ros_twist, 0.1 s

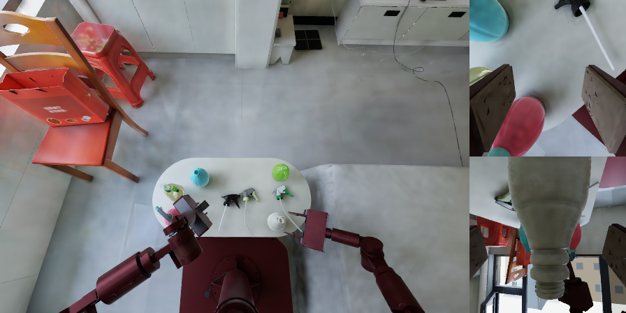R 284 -228 126, 25 81 -53, -95 30 0, 74. L 334 142 183, 22 -5 -97, -74 -66 -13, 44. Base. Head 0 70. Camera 271 1 977, 35 0 -94, 0 -100 0

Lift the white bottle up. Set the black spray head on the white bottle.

right_twist: {linear: {x: 0.000, y: 0.000, z: 0.000}, angular: {x: 0.00, y: 0.00, z: 0.00}}
right_gripper: {position: 0.074}
left_twist: {linear: {x: 0.020, y: -0.162, z: -0.127}, angular: {x: -0.48, y: -0.10, z: 1.32}}
left_gripper: {position: 0.043}
cmd_vel: {linear: {x: 0.000, y: 0.000}, angular: {z: 0.00}}
head: {pan: 0.00, tilt: 0.00}
